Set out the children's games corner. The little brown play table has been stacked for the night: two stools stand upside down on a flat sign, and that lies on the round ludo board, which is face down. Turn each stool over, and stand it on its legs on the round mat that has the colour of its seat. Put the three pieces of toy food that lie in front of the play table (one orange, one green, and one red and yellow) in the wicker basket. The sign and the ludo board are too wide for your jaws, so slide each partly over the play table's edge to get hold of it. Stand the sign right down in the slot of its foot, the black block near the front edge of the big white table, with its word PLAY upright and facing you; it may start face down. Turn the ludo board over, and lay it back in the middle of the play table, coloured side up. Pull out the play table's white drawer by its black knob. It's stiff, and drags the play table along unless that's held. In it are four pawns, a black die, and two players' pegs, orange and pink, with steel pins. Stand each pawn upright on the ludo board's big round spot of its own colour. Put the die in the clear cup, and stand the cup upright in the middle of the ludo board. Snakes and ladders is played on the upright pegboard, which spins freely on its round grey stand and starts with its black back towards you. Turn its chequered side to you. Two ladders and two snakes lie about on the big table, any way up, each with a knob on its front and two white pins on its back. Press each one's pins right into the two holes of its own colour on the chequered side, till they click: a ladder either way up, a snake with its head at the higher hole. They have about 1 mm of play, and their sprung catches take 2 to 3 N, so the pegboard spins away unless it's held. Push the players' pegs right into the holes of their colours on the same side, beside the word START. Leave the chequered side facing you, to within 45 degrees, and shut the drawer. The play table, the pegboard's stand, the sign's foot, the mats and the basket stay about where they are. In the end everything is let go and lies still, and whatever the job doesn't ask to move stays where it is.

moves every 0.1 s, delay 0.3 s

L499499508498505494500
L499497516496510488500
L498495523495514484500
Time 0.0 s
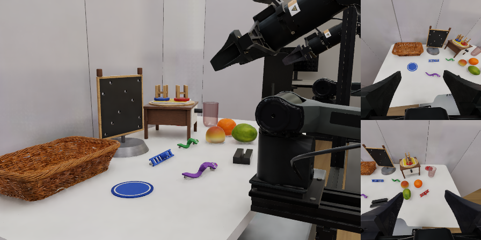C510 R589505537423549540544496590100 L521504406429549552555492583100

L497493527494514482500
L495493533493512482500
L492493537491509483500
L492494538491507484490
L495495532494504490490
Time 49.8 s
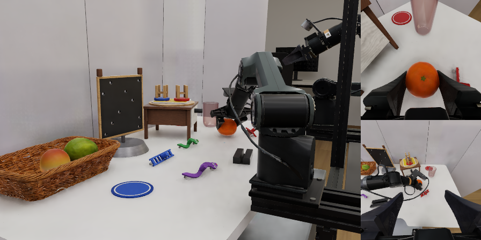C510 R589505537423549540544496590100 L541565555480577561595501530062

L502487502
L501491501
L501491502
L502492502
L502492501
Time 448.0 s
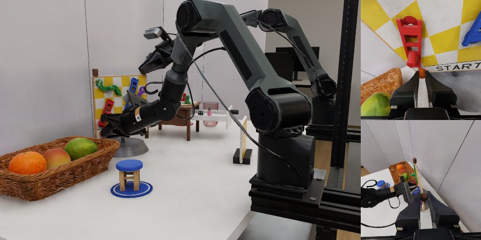C510 R468512514426549454447500585016 L443557486418541540556541572016

R496500504 L501500500500500500493
R496500503 L501499500
R497500503
R497500503
R497500503
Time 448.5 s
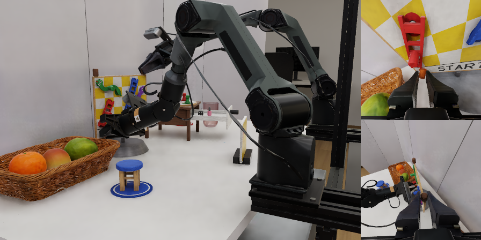C510 R468512514426549454447500585016 L442557486418541540555541572016

R497500503
R497500503
R497500503
R497500503
R497500503 L500499500500500500514
R497500503 L501500500500500500514
R497500502 L501499501500501500508
R498500502 L501499502
R498500501 L501499503
L501499502
L507498498
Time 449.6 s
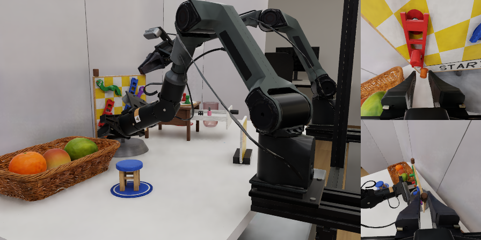C510 R467512515425549455448500586016 L442557485417541539554541573029

L511497494
L514497492
R503500497 L510497493
R504500496500497500490 L508498491
R504500496500497500490 L507498491
R504500496501497500490 L507498490
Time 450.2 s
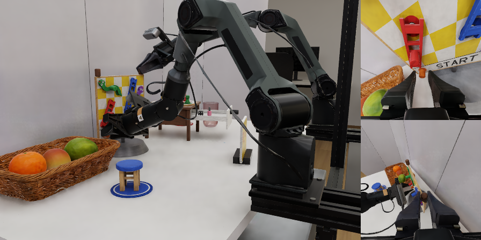C510 R466512516423548457451499587016 L445556484418541541557541571029

R504500497 L507498491
R503500497 L507498491
R503500498 L507498490
R502500498 L505498492
R502500498 L503499494
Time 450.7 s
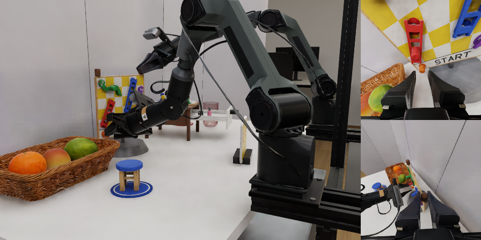C510 R466512516423548457450499587016 L448556483418541541557541571029

L501500495
L501500495
L501500495
L501500495
L500500496
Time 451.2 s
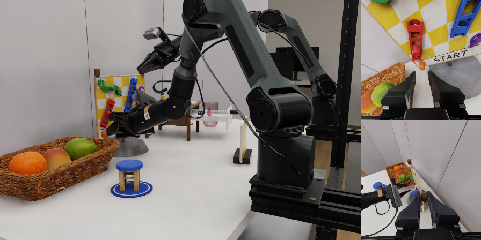C510 R466512516424548456449499586016 L450555481418541541557541571029

L500500497
hold
hold
hold
hold
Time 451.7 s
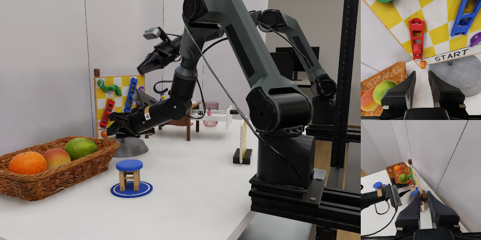C510 R466512516424548456449499586016 L450555480418540541556541572029

R500500500500500500525
R500500500500500500525
R500499501499501500519
R499498507497503499500
R498498509497503499500
R498498509497503500500
R498498506498502500500
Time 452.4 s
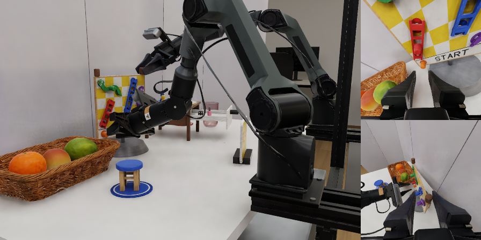C510 R467513513425549455446497584039 L450555480418540541556541572029

R507489509
R516481512
R527481515500501499500
R533486518501502498500
R536501520502503496500
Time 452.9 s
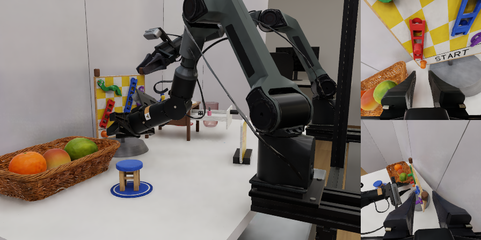C510 R467512516425549456448498586039 L450555480418540540556541572029

R537512521503503495500
R533516519504502495500
R532518519504503495487
R532519519504503495487
R533521519504503495493
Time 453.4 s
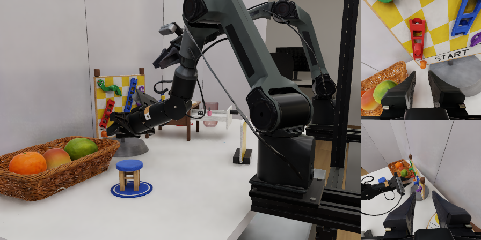C510 R481509524425552459453501588039 L450555480418540540556541572029

R525516515504502497500
R525516516504503497500
R527517518504503496500
R531519520504504495500
R523515517504503497500
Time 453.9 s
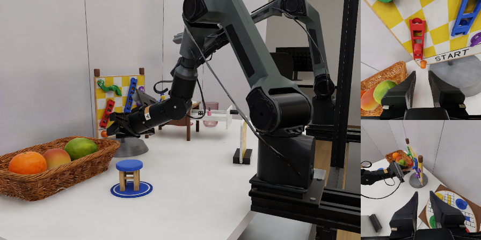C510 R494517531428559463456503590027 L450555480418540540556541572029

R524516517504503497500
R528518519505503496500
R532521520505503495500
R525516517504503496500
R525517517505502496500
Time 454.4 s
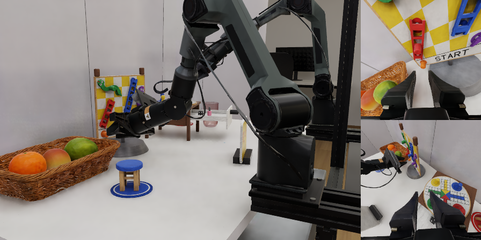C510 R505523537430564468461503592027 L450555480418540540556541572029

R529519518505503495500
R532521519505503495500
R526518517505502496500
R522515515505501496500
R520513513504501497500
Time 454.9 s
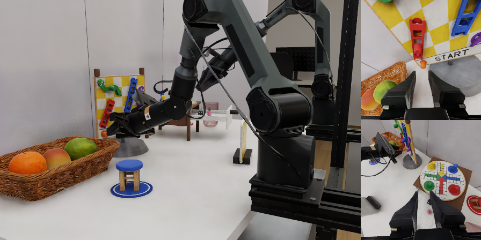C510 R515529543433569473466503594027 L450555480418540540556541572029

R519512511504501497500
R517511509504500497500
R514509508503500497500
R511508507503500498500
R510507505503500498500
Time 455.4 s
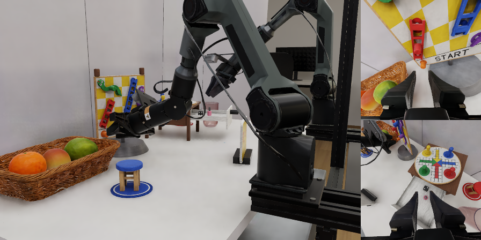C510 R525536550436574479471502596027 L450555480418540540556541572029

R510507504503499498500
R509507505503499498500
R509507505503499498500
R508505504
R506504502
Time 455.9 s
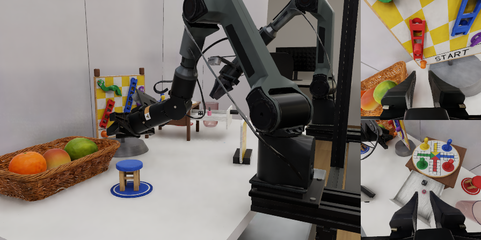C510 R529538552437575481472501596027 L450555480418540540556541572029

R504503501
R503503500
R503502500
R503502500
R502502500
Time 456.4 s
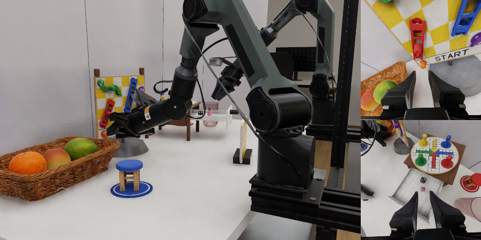C510 R531539553438576482473501596027 L450555480418540540556541572029

hold
hold
hold
hold
R493508498
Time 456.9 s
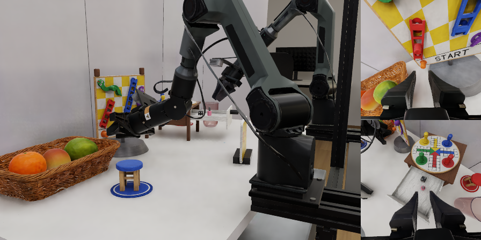C510 R531539553438577482472500596027 L450555480418540540556541572029

R487515496
R484520494
R482521493498500500500
R485518494
R486514495
R490508498
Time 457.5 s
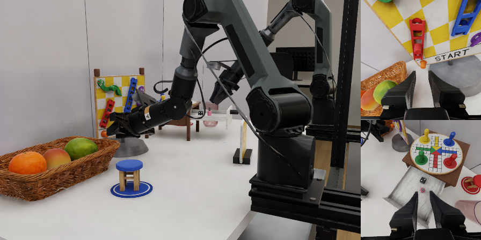C510 R528543553439577483471498596027 L450555480418540540556541572029

R492504499
R494502499
R495501499
R495501499498501501473
R495501499498501501473
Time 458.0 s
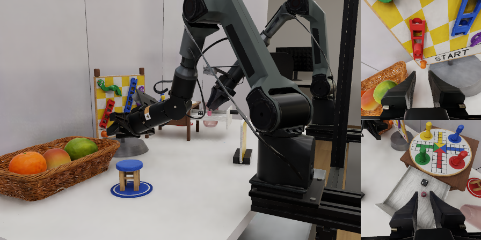C510 R526548551439577482470498596027 L450555480418540540556541572029

R496501499498501500488
R498501499499500500495
R500501499499500500495
R501501499499500500495
R501491499
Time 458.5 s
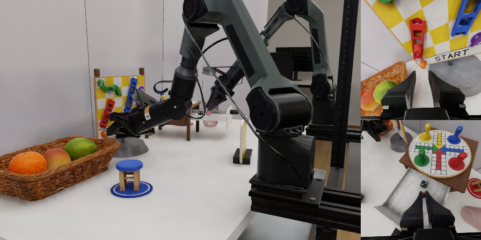C510 R524548551438577482471499596006 L450555480418540540556541572029

R501481499
R501471499
R501466499
R502474499
R502485499
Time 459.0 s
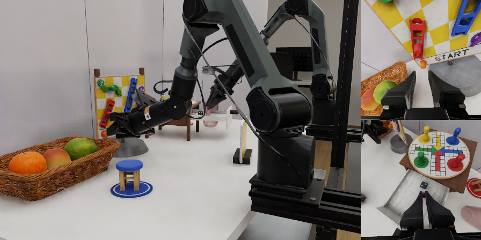C510 R524547551438576482472501596006 L450555480418540540556541572029

R502493499
R501494499
R501494499
R501494499
R501495499
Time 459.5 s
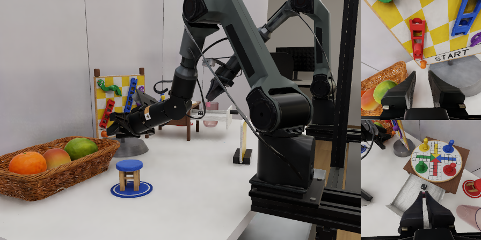C510 R524539551438577481472501596006 L450555480418540540556541572029

R500497500
hold
hold
hold
hold
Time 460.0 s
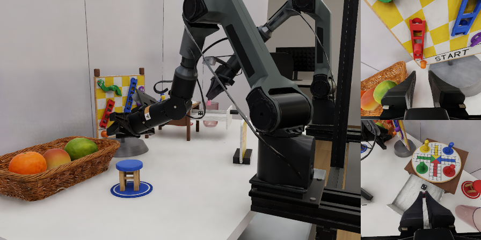C510 R524538551438576481471500596006 L450555480418540540556541572029

R496494493494503499495 L509488503501507502500
R491488486488505497495 L519476505502513503500
R491488485487505497495 L519475506503514504500
R490487483485506497495 L521471508503516505500
R489487482484507497495 L523470507504518505500
R490489484486506497495 L519474506503516504500
R490489484485506496495 L520472506504517505506
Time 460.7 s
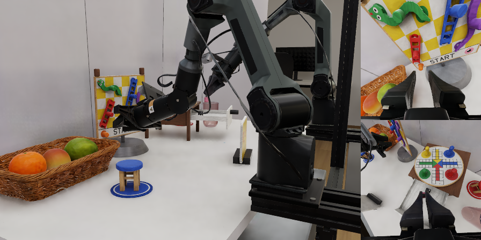C510 R522534548438575476476511596006 L456549481422538550563541566029

R488488482483506496495 L522469506504518505506
R490491484485506496495 L519474505503515504500
R489492483484506496495 L521472506503516505500
R487490482482507496495 L523471505503518505500
R488491484484506497495 L520476503502515504500
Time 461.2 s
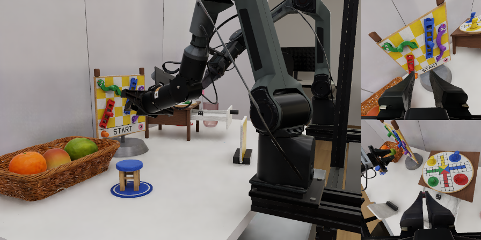C510 R517527541438571467485531594006 L465537484435530570575541552034

R487490483483507496495 L522474505503517504500
R486489482481508496495 L524473505503518504500
R488491484483507496495 L520477503502515503500
R487489483483507497495 L523475504502516504500
R486488482482507497495 L524473504502517504500
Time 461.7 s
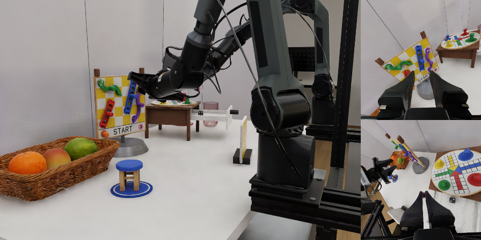C510 R513522534438566458494549587006 L474525487451522584583542537035

R487490484484506497495 L520478503502515504500
R487489483483507496495 L522475504502516504500
R486488482482507496495 L523470505503518505500
R487490485484506497495 L519471504504515504500
R486489484483506497495 L521470505504516505500
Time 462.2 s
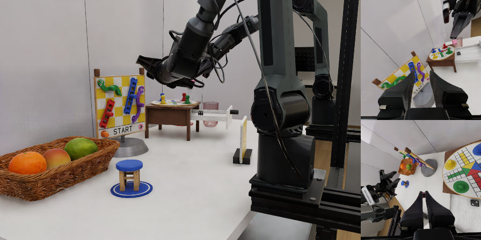C510 R508516528436559450503567574006 L484514489471517594587545519035

R485487483481507496495 L523468505504518505500
R487489485484506496495 L518472504503515504500
R486487483482507496495 L510483502502509503500
R484485481480508496495 L503493500501504502500
R486490486484507497495 L498497500
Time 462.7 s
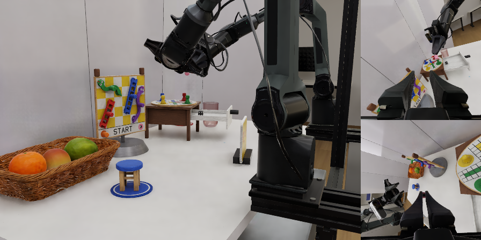C510 R503510521434550444512581558006 L493502491493511599587549501035

R486491488485507497495 L496498500
R485492490486507497495 L496498500
R485491490486508497495 L496498500
R488495494490506498495 L497499500
R489497496491505498495 L498500500
